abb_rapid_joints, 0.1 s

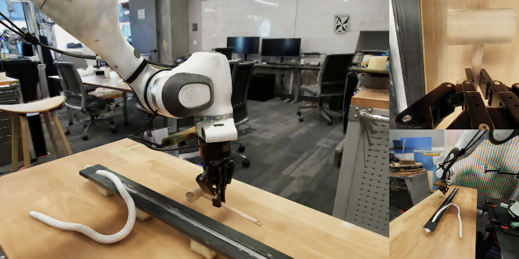R joints 11 53 -22 -88 18 138 70, 688 -120 62, -2 -10 -99, 100 5 -2, 11. Camera 222 -454 430, 71 63 -31, 66 -75 -1
MoveAbsJ [10.6,53.2,-22.3,-88.3,18.4,137.6,70.5], vmax, fine, tool0;
g_MoveTo 10.9;

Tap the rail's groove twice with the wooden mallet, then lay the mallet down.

MoveAbsJ [11.3,57.3,-23.4,-85.4,18.0,140.0,73.5], vmax, fine, tool0;
g_MoveTo 0.1;
